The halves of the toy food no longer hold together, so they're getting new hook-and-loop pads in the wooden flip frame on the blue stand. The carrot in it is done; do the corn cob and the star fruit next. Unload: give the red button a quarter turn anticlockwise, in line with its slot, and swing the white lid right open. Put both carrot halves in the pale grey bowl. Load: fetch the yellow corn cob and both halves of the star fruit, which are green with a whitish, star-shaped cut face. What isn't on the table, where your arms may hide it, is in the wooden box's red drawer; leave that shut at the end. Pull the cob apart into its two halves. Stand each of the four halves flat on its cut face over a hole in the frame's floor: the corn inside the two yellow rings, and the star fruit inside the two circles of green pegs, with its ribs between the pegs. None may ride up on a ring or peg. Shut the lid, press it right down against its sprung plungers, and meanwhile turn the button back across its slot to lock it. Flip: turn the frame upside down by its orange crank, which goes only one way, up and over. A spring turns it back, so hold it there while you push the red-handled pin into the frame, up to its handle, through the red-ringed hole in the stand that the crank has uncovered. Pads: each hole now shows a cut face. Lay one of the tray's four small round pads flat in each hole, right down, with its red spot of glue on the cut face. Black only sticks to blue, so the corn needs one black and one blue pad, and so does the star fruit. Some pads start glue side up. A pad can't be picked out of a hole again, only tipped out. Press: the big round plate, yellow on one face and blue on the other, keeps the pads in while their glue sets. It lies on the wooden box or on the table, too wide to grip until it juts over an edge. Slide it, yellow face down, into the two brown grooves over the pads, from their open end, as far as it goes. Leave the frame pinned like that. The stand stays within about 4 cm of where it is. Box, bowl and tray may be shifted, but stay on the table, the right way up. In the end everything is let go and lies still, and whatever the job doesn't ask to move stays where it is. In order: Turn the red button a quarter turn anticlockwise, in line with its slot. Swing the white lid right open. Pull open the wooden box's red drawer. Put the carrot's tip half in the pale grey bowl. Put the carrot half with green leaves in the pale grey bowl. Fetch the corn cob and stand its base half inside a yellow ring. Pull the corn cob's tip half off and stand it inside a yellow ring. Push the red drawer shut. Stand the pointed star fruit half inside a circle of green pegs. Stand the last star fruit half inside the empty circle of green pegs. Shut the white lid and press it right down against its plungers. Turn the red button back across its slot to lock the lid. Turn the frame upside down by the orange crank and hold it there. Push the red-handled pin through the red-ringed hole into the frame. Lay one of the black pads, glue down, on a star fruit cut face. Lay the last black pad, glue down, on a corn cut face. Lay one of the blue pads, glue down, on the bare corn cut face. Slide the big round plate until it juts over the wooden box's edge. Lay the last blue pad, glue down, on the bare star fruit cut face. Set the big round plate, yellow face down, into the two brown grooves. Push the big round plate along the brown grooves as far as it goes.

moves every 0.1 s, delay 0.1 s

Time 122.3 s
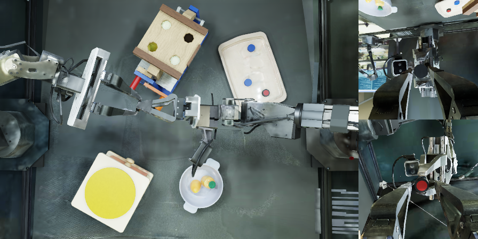C586 R483645266400494502506400502033 L484646267581554475528503596021

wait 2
R511501500 L492495505503502500490
R522502500 L485491511506503501490
R534508501496501497500 L490496523517508503490
R541514504492503493500 L500501531526513504490
R548527510482506486500 L508507536532518506490
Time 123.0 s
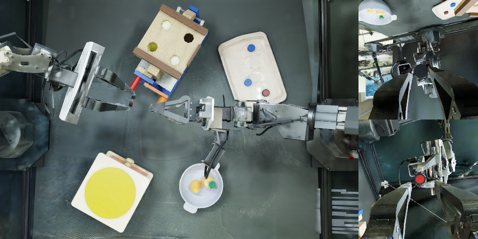C586 R491645265400495502505400505033 L481646270577559475536492593021

R553538512473509480500 L511510539535520508490
R555547515469513477500 L512511541536522509490
R557549516468515477500 L512511541536523509490
R557551515468517478500 L512510541536524509490
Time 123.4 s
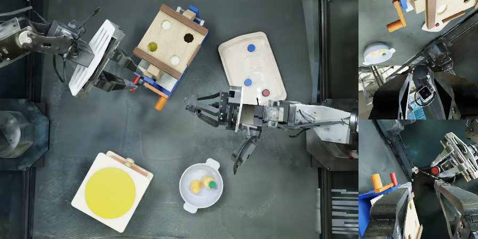C586 R509655268402518511487408537033 L484652282565575485560462570021

R557550515468519478500 L512510541536525510490
R565556516463526476500 L513509540535525511490
R574562517459532474500 L513509539534526512490
R560552513468528478500 L514508540534527513490
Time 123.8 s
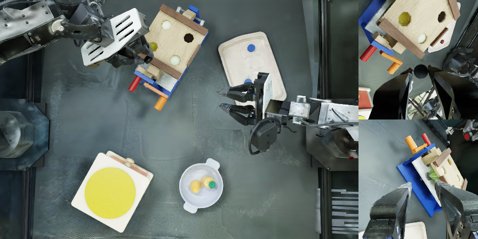C586 R530671274415548520484438577033 L488658296551586500582451529021

R543539508478520483500 L513508541534526514490
R539536508481520483500 L513507541533526515490
R545540509478525481500 L514505541533527516490
R548541510476529480500 L513505540531525516490
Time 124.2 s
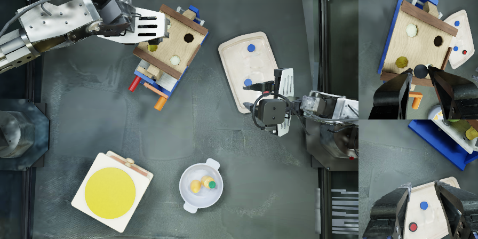C586 R546683277433570524501468595033 L492665309537591519592466483021

R548540509476529479500 L513504538529523516490
R544537507478529479500 L511508529522517511490
R540533505479528479500 L509512521516512506490
R532526504483522482500 L506511513510506502490
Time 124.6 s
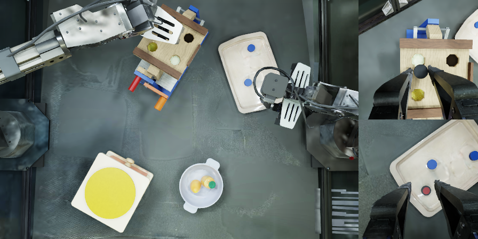C586 R562694280459589522533492594033 L495671319528589536588492453021

R526521504486519484500 L503511506505503501490
R515513503491511490500 L501503503503502499490
R508508501496504494500 L501497502503501499490
R504505500498500497500 L501494502
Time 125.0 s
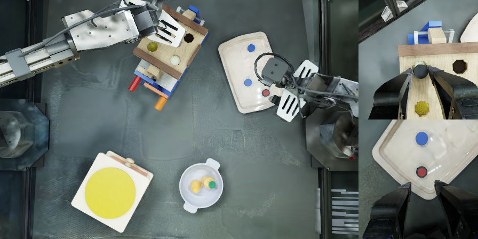C586 R569699282475596515551499586033 L496676321527588539586496450021

R503505500499499497500 L501493502
R503505500498499497500 L501493502
R503505500499499497500 L500493502
R502503500 L501493501
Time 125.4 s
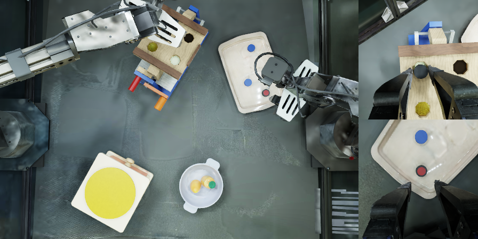C586 R570700282476596515551500586033 L496676321527587540586496449021

L501493501
L501494500
L501495501
L500496501
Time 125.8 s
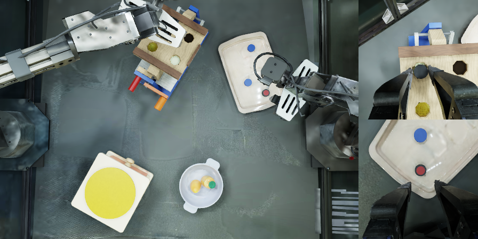C586 R570701282478596514551499586033 L496676322527587541586497449021

L500497500
L500498500
hold
hold
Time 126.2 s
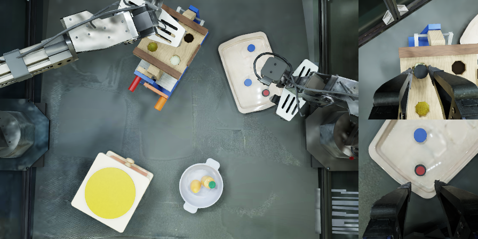C586 R570701282478596514551499586033 L496675322528587541586496449021

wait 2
R497510501 L500502500
R495519502 L501506500
R494524502 L500508500
R496525501 L500511500
R498521500 L499509500
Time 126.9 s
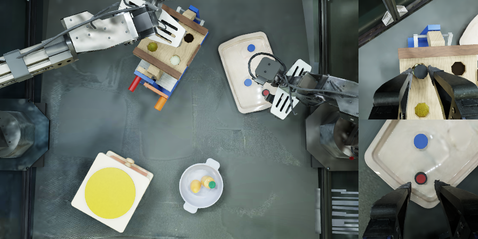C586 R568706283477596515550499586033 L497675322529586542586496449021

R499517499 L499508499
R502511498 L499507499
R503507497 L499506500
R504504497 L499507499
